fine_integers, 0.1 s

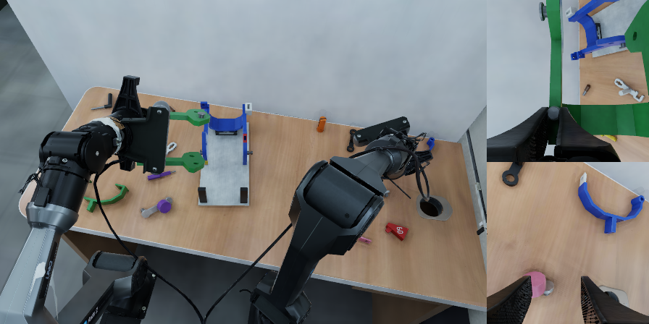R 360 -363 86, 42 -25 -87, 25 -89 38, 44. L 247 148 282, 82 -3 -57, -57 3 -82, 11. Camera -178 -117 807, 56 11 -82, 20 -98 1
35963,-36342,8599,27148,4685,5497,4399,24712,14834,28157,-15991,16855,-8763,1077

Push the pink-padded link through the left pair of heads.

35866,-36783,8682,27158,4452,5483,4517,24703,14830,28141,-15996,16864,-8757,0
